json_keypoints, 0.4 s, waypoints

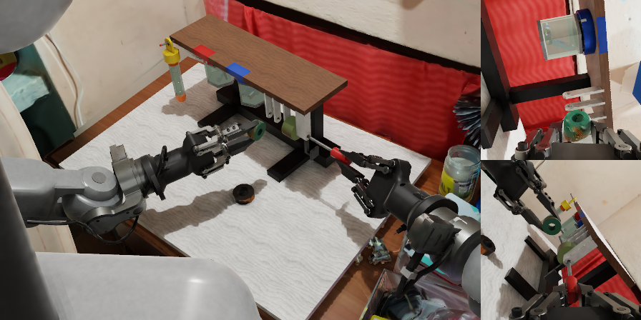R 456 -223 159, 79 59 -16, 46 -40 79, 15. L 516 -78 160, 49 -87 7, -19 -2 98, 33. Camera -123 -199 736, 69 16 -70, 12 -99 -12
{"right": {"points": [361.8, -294.0, 178.2, 448.3, -215.7, 145.3, 464.5, -229.8, 172.9]}, "left": {"points": [457.5, 26.7, 151.2, 510.8, -78.4, 186.2, 521.1, -77.1, 133.8]}}

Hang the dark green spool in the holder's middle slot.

{"right": {"points": [361.8, -294.5, 178.0, 451.8, -219.1, 151.0, 461.0, -227.2, 166.8]}, "left": {"points": [452.4, 5.1, 148.1, 511.3, -97.0, 180.3, 514.8, -99.1, 134.4]}}
